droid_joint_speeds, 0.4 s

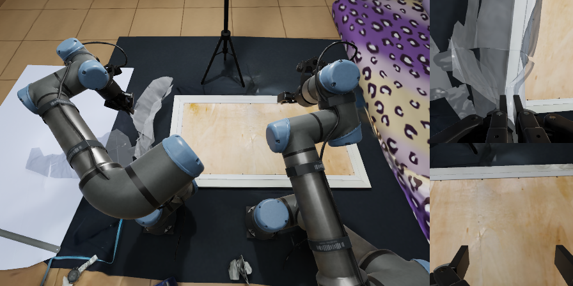R joints -73 -54 -112 -78 82 14, 369 -303 424, 47 0 -88, 0 -100 0, 88. L joints -47 -79 -99 -104 81 36, 377 348 324, -4 -26 -96, 13 -96 25, 8. Camera -137 -40 1051, 46 3 -89, 4 -100 -1

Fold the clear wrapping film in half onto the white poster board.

[0.00, 0.00, 0.00, 0.00, 0.00, 0.00, 0.00, 0.53, 0.13, 0.28, -0.53, -0.10, 0.52, 1.00]
